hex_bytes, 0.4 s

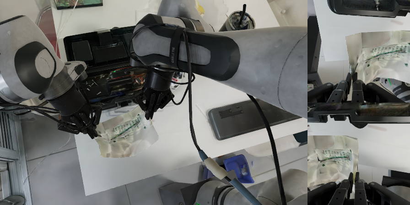R 96 681 183, -9 80 -59, 95 25 20, 8. L -72 679 119, 43 77 -48, 88 -23 42, 8. Camera 861, 15 94 31, 99 -16 0

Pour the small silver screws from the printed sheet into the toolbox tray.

80A98FA67771A20762FF38257F8ADA86BA4085EFF3
